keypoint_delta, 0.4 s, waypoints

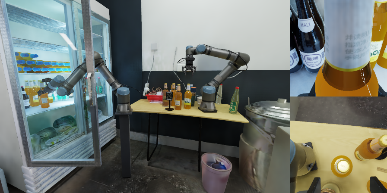R 461 63 1415, -8 94 -34, -98 -1 20, 70. L -1012 226 1293, -81 49 32, 37 0 93, 71. Camera 362, 0 20 98, 100 1 0

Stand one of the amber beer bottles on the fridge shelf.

R500500500504500499496500501 L507500498506499515493499484
